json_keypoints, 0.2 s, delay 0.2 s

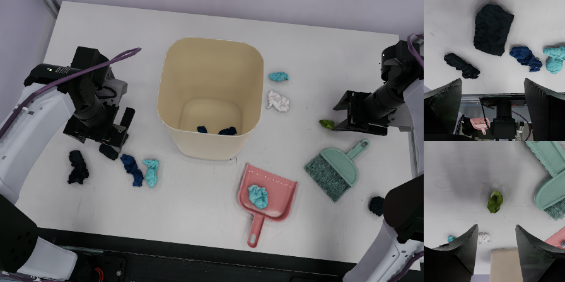R 448 -309 67, -2 2 -100, -100 8 2, 54. L 308 298 85, 0 5 -100, -15 -99 -5, 91. Camera 153 16 746, 28 2 -96, 11 -99 2
{"right": {"points": [449.8, -311.0, 186.5, 484.2, -311.7, 65.8, 410.9, -305.4, 67.3]}, "left": {"points": [308.7, 292.1, 205.1, 299.7, 243.6, 82.4, 316.7, 353.0, 88.1]}}

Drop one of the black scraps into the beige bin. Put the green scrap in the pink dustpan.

{"right": {"points": [453.8, -302.4, 186.4, 490.2, -308.3, 66.3, 416.4, -296.3, 66.6]}, "left": {"points": [323.2, 300.3, 189.0, 312.9, 246.2, 68.7, 332.4, 356.2, 69.4]}}
